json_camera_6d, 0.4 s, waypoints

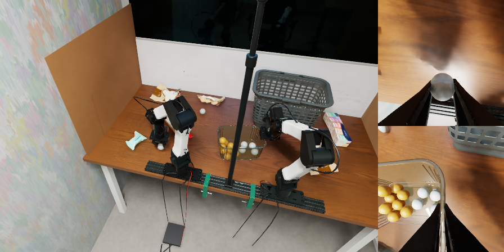R 409 58 1272, -13 27 95, 99 8 11, 7. L -161 113 1318, -4 71 70, 99 13 -7, 33. Camera 1022, 0 -74 -68
{"right": {"position": [0.409, 0.058, 1.272], "rotation": [0.049, -0.959, 0.281, 0.990, 0.084, 0.112], "gripper": 0.007}, "left": {"position": [-0.161, 0.113, 1.318], "rotation": [0.136, -0.690, 0.711, 0.990, 0.127, -0.067], "gripper": 0.033}}

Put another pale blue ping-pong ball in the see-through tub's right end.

{"right": {"position": [0.409, 0.062, 1.273], "rotation": [0.046, -0.954, 0.297, 0.991, 0.082, 0.109], "gripper": 0.000}, "left": {"position": [-0.015, 0.039, 1.260], "rotation": [0.347, -0.746, 0.568, 0.928, 0.188, -0.321], "gripper": 0.026}}
